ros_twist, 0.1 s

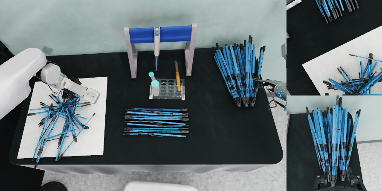R 531 -396 182, 64 -2 -77, -5 -100 -2, 40. L 500 342 175, 20 0 -98, -90 39 -19, 37. Camera 152 -11 876, 42 10 -90, 3 -100 -9

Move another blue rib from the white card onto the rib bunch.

right_twist: {linear: {x: 0.000, y: 0.000, z: 0.000}, angular: {x: 0.00, y: 0.00, z: 0.00}}
right_gripper: {position: 0.040}
left_twist: {linear: {x: -0.105, y: 0.327, z: 0.010}, angular: {x: 0.47, y: 0.22, z: -0.22}}
left_gripper: {position: 0.038}
